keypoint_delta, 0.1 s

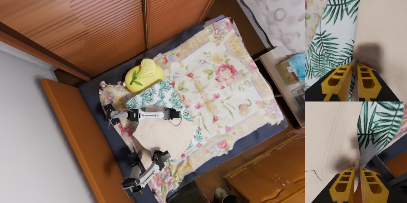R 37 1227 -390, -6 100 -4, -38 -6 -92, 9. L 192 1242 -19, 34 94 5, -34 17 -92, 9. Camera 1542, 0 100 7, 100 0 0

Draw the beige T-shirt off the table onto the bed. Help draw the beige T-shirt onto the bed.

R526489476506498498518501512 L495478470511496491502502476
